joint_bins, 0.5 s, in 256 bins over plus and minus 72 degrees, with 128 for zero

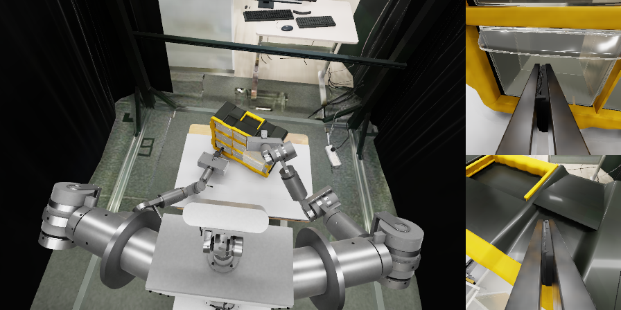R joints 139 -90 -118 -85 -14 90 32, 607 -109 318, 80 6 -60, 6 -100 -1, 0. L joints 60 96 -55 -26 108 33 -127, 656 102 75, 94 -26 -20, -27 -96 0, 0. Camera -170 -16 1394, 52 3 -86, 11 -99 3

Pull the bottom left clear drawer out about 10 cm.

128 128 128 128 128 128 128 0 129 128 127 125 127 127 131 0
